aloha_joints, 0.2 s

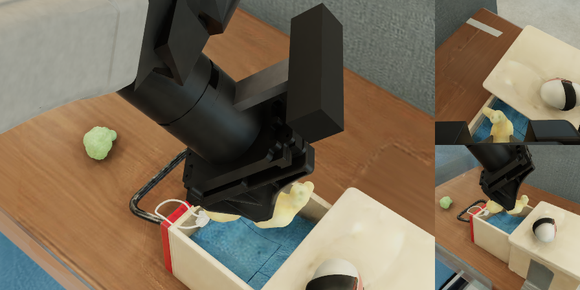R joints 12 80 53 -45 36 62, 283 -9 110, 38 -52 -77, -83 -56 -3, 18. Camera 23 -181 593, 47 39 -79, 64 -77 0
[0.213, 1.391, 0.927, -0.779, 0.631, 1.090, 0.25]

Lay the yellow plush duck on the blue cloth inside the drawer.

[0.213, 1.460, 0.877, -0.723, 0.677, 1.166, 0.17]
